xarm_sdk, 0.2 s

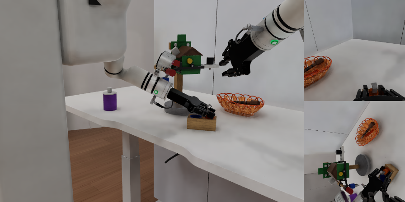R 264 -248 199, 35 78 -53, -22 -48 -85, 24. L 328 -166 51, 51 -75 -42, -84 -54 -5, 29. Camera -362 -607 282, 69 68 -24, 70 -71 0
right.set_servo_cartesian([264.4, -248.1, 198.6, -121.9, 0.1, -24.2])
right.set_gripper_position(316)
left.set_servo_cartesian([327.6, -166.1, 51.1, -172.9, -65.0, -63.9])
left.set_gripper_position(387)

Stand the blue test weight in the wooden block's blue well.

right.set_servo_cartesian([264.3, -248.2, 198.4, -121.9, 0.1, -24.2])
right.set_gripper_position(328)
left.set_servo_cartesian([312.6, -144.2, 67.5, -172.5, -65.1, -64.3])
